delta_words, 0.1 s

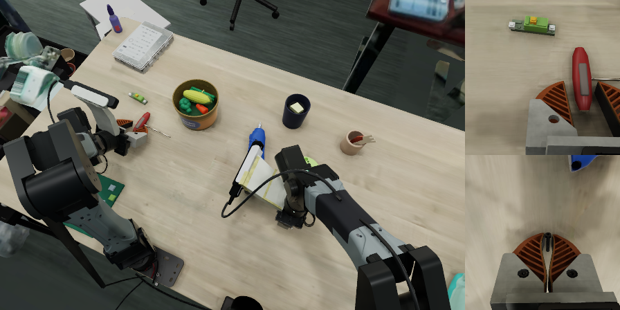R 154 784 200, 1 100 1, 42 -1 91, 10. L -291 784 465, 34 65 68, 89 0 -45, 39. Camera 796, 1 90 43, 100 -1 0

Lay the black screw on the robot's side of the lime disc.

R right 1 up 2 away 1 tipaway 0 open 14 L down 9 near 3 tipnear 2 close 39
